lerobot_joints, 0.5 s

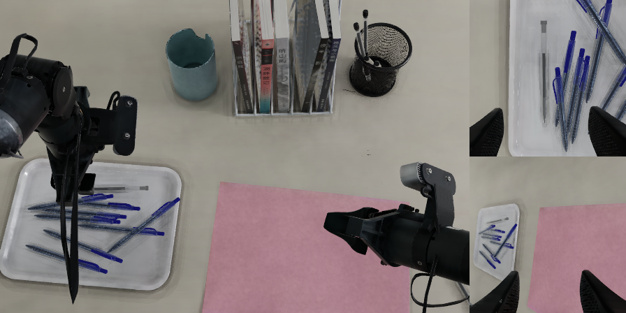R joints 6 69 -20 81 41 -50, 221 -133 134, 40 67 -62, 4 -70 -72, 47. L joints -13 101 -69 -1 62 79, 317 225 108, 0 0 -100, -100 0 0, 66. Camera 3 -4 853, 40 2 -92, 1 -100 -2
{"right_j1.pos": 5.9, "right_j2.pos": 68.6, "right_j3.pos": -19.9, "right_j4.pos": 80.7, "right_j5.pos": 40.7, "right_j6.pos": -49.8, "right_grip.pos": 47, "left_j1.pos": -13.4, "left_j2.pos": 101.0, "left_j3.pos": -68.7, "left_j4.pos": -1.2, "left_j5.pos": 62.1, "left_j6.pos": 78.7, "left_grip.pos": 66}

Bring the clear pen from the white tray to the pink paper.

{"right_j1.pos": 5.9, "right_j2.pos": 68.6, "right_j3.pos": -19.9, "right_j4.pos": 80.7, "right_j5.pos": 40.7, "right_j6.pos": -49.8, "right_grip.pos": 47, "left_j1.pos": -14.0, "left_j2.pos": 102.0, "left_j3.pos": -67.6, "left_j4.pos": -1.1, "left_j5.pos": 59.5, "left_j6.pos": 78.2, "left_grip.pos": 53}
